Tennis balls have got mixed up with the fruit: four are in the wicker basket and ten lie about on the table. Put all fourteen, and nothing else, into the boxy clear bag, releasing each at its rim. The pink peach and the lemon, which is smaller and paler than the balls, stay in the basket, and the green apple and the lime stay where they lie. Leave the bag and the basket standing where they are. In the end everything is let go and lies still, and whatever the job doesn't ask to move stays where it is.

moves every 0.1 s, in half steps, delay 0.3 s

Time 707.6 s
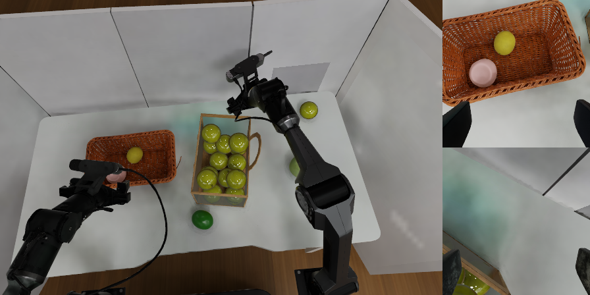C564 R525685382485586549588488547087 L426677310507579560599500489087

R636574526490538501500
R632574527492538501500
R630572529494536501500
R626580527492534501500
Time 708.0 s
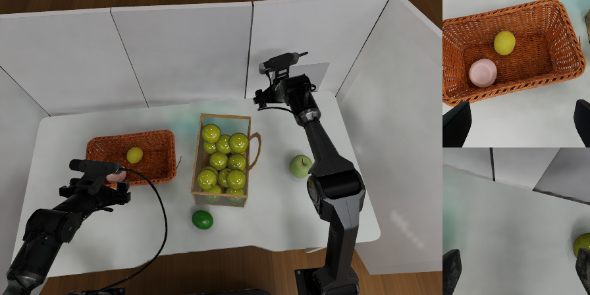C564 R548692389496587549596491525087 L426677310507579560599500489087

R622586524492534501500
R603594514488528501500
R584600506486522500500
R558580501488514499500
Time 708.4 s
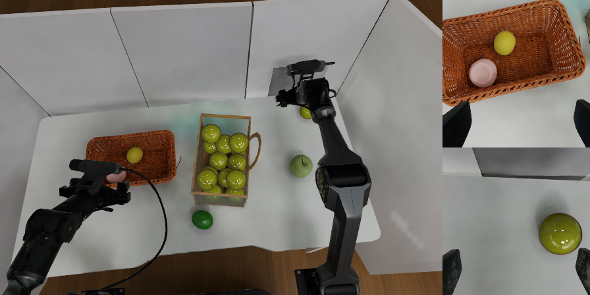C564 R567703393503589546599492508087 L426677310507579560599500489087

R540556501492510499500
R522526501
R510506501
R504500498
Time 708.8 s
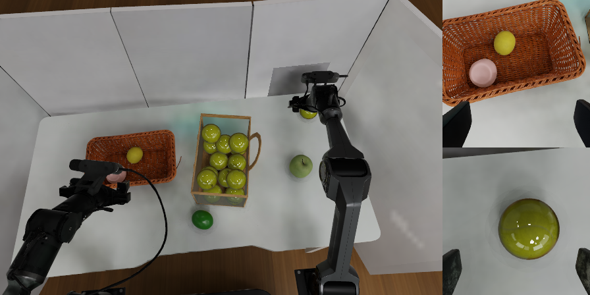C564 R581720394509592538600492495087 L426677310507579560599500489087

hold
hold
R502500496
R502500496
